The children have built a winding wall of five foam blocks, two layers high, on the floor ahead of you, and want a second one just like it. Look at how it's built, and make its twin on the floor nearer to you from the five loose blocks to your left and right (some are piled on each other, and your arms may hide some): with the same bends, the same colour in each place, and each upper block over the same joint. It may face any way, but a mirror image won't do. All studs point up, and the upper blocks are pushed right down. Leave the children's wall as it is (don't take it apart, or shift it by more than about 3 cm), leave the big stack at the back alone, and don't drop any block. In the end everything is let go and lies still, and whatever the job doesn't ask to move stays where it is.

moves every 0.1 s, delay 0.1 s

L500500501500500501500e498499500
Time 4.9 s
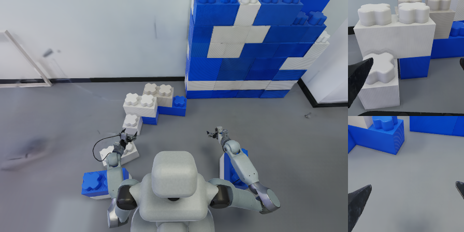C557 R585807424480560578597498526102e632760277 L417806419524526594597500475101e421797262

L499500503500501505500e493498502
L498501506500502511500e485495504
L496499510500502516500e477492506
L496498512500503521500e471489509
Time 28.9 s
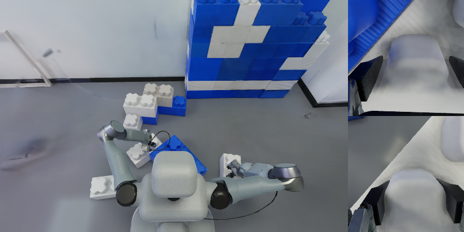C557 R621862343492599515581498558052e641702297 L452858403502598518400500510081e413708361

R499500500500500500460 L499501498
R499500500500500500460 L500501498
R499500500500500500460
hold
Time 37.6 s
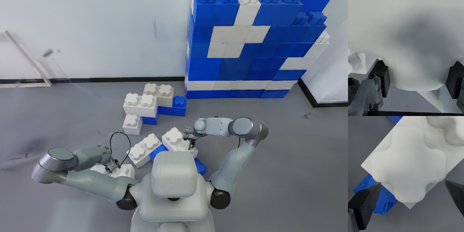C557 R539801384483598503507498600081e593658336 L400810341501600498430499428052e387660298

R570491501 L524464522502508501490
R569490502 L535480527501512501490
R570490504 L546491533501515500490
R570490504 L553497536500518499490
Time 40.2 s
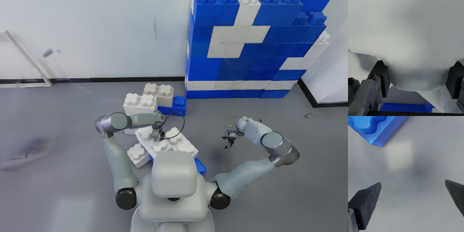C557 R601799385483599503508498600081e616662316 L477805395500600500400500509052e428668352

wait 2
L503502502
L506505504499500501490
L506509503
L504512503e492517509
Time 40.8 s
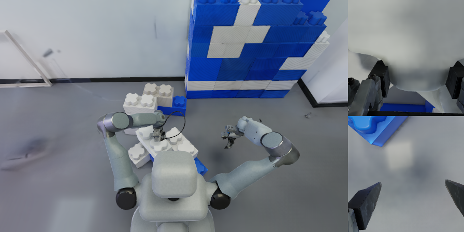C557 R601799385483599503508498600081e616662316 L478806397499600499400499509052e429670353

L501511501e486518508
L502509499
L502506499
L501507498
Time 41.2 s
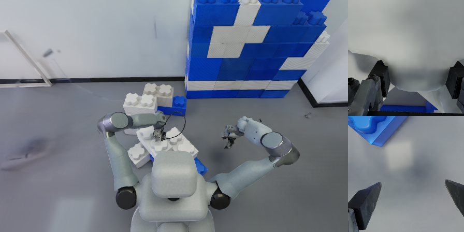C557 R601799385483599503508498600081e616662316 L478809398499600500400499509052e426674355

L501505498e494508503
L500504497e494507502
L500503497
L500503497
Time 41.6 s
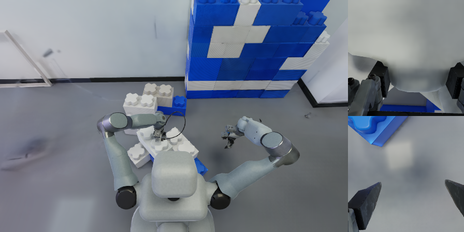C557 R601799385483599503508498600081e616662316 L479810398499600500400500509052e425676356

L500503497
L500503497
L499502497
L499502497
L499502497
L499501498
L499501498
L499501498
L499501498
L499501498
L499501498
L499501498
L499501498
L500497498
L500493498501500500490
L499488498503500500490
L499484501504500499490
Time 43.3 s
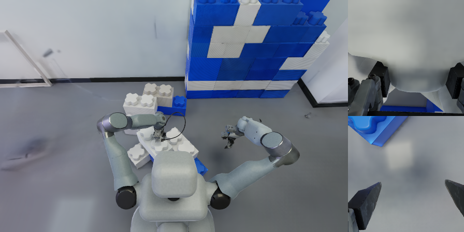C557 R601799385483599503508498600081e616662316 L479809396500600500400500509052e424676355

L500492502503500499490e490499495
L501501503e493505500
L501505502
L501505502
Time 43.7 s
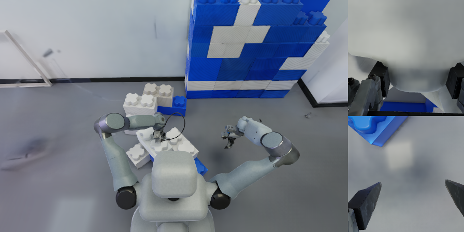C557 R601799385483599503508498600081e616662316 L478809396500600502400500509052e422675354

L501503503
L501502503
L501500504
L501498504
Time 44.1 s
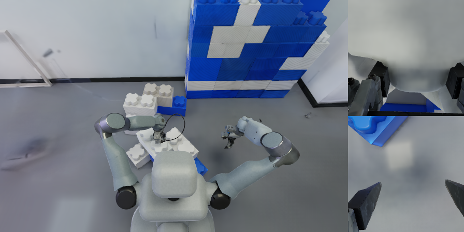C557 R601799385483599503508498600081e616662316 L478811396500600502400500509052e422677355

L501497504
L501497504
L501497504
L501497504
L500497503
L500497503
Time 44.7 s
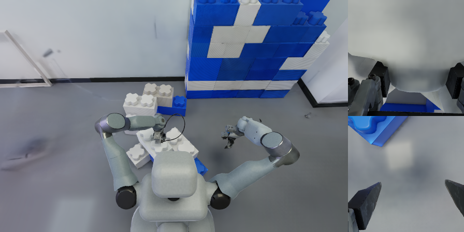C557 R601799385483599503508498600081e616662316 L478811396500600503400500509052e422677355

L500498502
hold
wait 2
L500505500
L500511500
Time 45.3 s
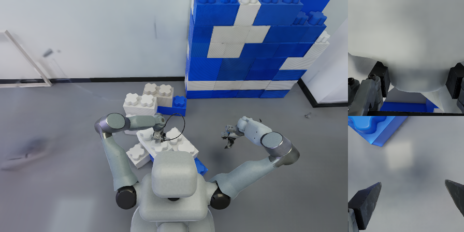C557 R601799385483599503508498600081e616662316 L479811397500600503400500509052e422677355

L500519499
L499524498
L499521498
L499516498
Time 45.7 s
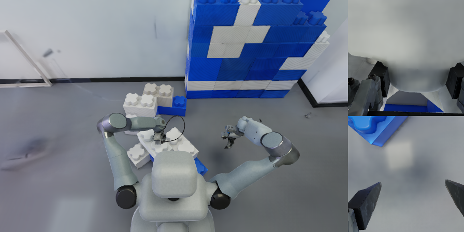C557 R601799385483599503508498600081e616662316 L479818397501600503400500509052e423681357

L500510500
L499508499
L499505499500500501531e495508502
L499503499500500501531e494508501
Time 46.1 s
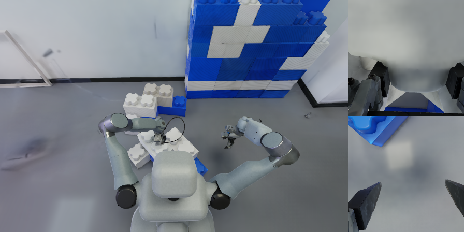C557 R601799385483599503508498600081e616662316 L478821397500600504400500509054e423683359

L500502499500500500526
L500501499500500500509
L499501498
L500502498
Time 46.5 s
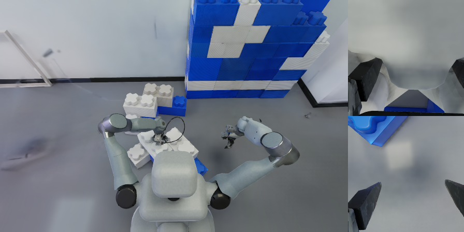C557 R601799385483599503508498600081e616662316 L479821397500600504400500509081e422685359

L500502498
L500501498
hold
hold
hold
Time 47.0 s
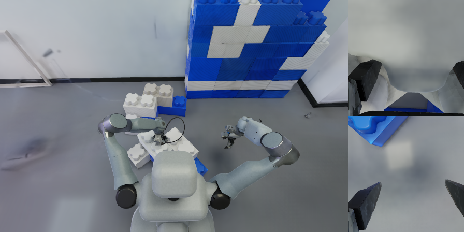C557 R601799385483599503508498600081e616662316 L479821397500600504400500509081e422684359

hold
L500493500
L500487500
L500471501
L500459501
L496457501
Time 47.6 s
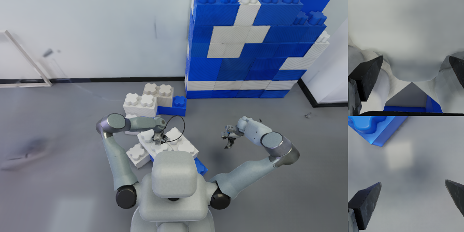C557 R601799385483599503508498600081e616662316 L478811396500600503400499508081e420679355

L491462499501498500500
L475473491500495500500
L462481486500493500500
L449488479500490500500e466483466
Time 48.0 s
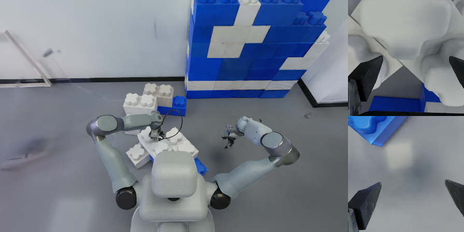C557 R601799385483599503508498600081e616662316 L469800393500600503400500502081e412671345

L445488476500490500500e464484460
L442488475500489500500
L442488475500489500500
L447489477500490500500
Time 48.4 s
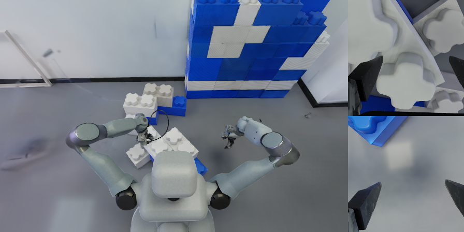C557 R601799385483599503508498600081e616662316 L446795384500600504401500486081e397667329

L451490479500491500500e472497456
L462498484500493500500e482499468
L470505488500494500500
L484510491500496500500
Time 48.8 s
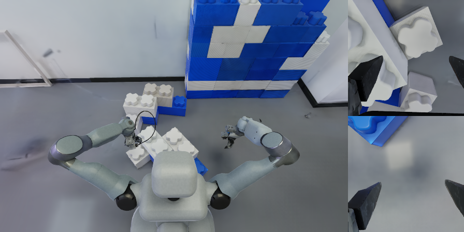C557 R601799385483599503508498600081e616662316 L430794377499600503403500476081e387668316

L492511496
L498507498
L499503498
hold
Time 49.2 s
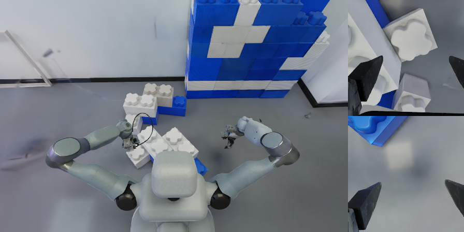C557 R601799385483599503508498600081e616662316 L428796376499600504403500474081e384669314

hold
hold
hold
hold
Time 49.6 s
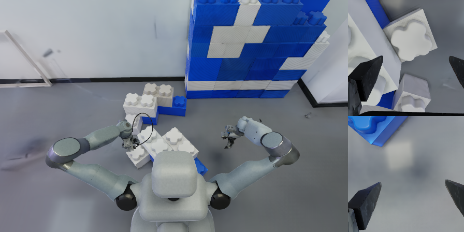C557 R601799385483599503508498600081e616662316 L428796376499600504403500474081e384669314

hold
hold
hold
hold
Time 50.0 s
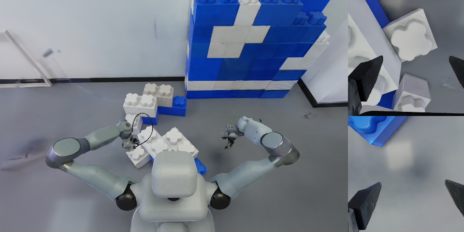C557 R601799385483599503508498600081e616662316 L428796376499600504403500474081e384669314

hold
hold
hold
hold
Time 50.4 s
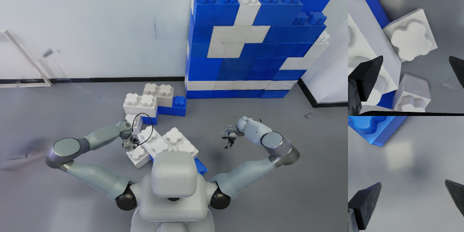C557 R601799385483599503508498600081e616662316 L428796376499600504403500474081e384669314

done
